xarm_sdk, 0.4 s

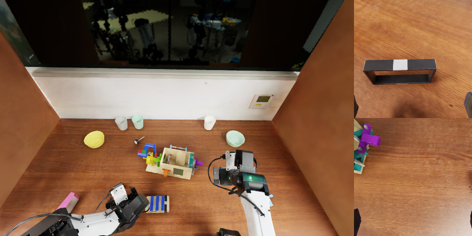R 247 -274 201, 50 2 -87, 3 -100 0, 93. L 219 217 42, 74 42 -53, 51 -86 3, 93. Camera -57 -32 886, 69 -3 -73, -1 -100 3
right.set_servo_cartesian([247.5, -273.8, 201.1, -179.7, -29.7, 1.4])
right.set_gripper_position(842)
left.set_servo_cartesian([218.9, 217.5, 42.3, 176.3, -58.1, 33.9])
left.set_gripper_position(843)

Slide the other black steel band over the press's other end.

right.set_servo_cartesian([247.7, -275.1, 201.3, -179.8, -29.6, 1.2])
right.set_gripper_position(850)
left.set_servo_cartesian([216.7, 226.4, 39.9, 179.7, -58.9, 32.2])
left.set_gripper_position(846)
